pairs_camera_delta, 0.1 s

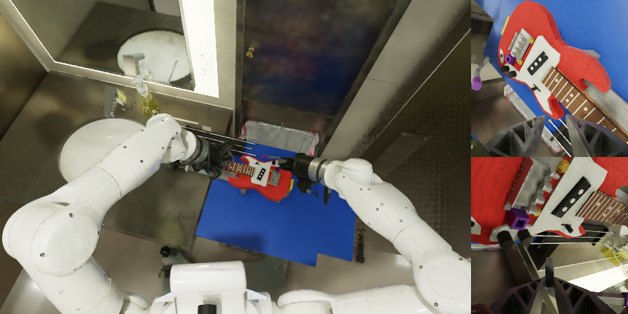R 156 14 1020, -56 -17 81, -83 6 -56, 5. L -23 16 965, 50 22 84, -79 52 34, 21. Camera 1083, 1 -44 -90

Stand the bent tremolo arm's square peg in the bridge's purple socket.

R: position x=-15 y=+13 z=-13 rotation rx=+4.2 ry=-2.5 rz=-8.2 grip=-5 | L: position x=+19 y=+4 z=-6 rotation rx=+4.0 ry=+5.0 rz=+7.1 grip=-1
